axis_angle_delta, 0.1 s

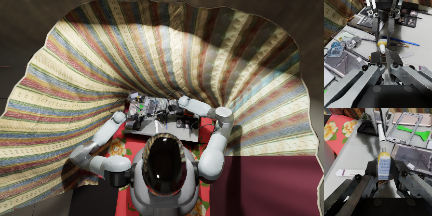R 423 58 91, -17 79 -59, 99 13 -11, 20. L 415 97 116, 22 -80 -56, -96 -27 0, 9. Camera 65 4 1335, 32 0 -95, -2 -100 -1

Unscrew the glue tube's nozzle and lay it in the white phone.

right position: 0.7 -0.6 -0.1; rotation: -0.29 0.23 -0.93 6.9; gripper: 0.4
left position: -0.5 1.5 0.4; rotation: 0.00 0.00 1.00 4.4; gripper: 0.0
